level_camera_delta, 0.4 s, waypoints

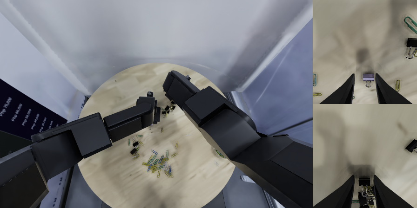R 86 627 368, 0 100 1, 76 1 -65, 32. L -40 623 253, -1 100 2, 100 1 -7, 34. Base. Camera 645, -1 87 49, 100 1 0

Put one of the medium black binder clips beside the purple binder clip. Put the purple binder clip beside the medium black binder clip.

R499501499500500500477 L504504494498500498474
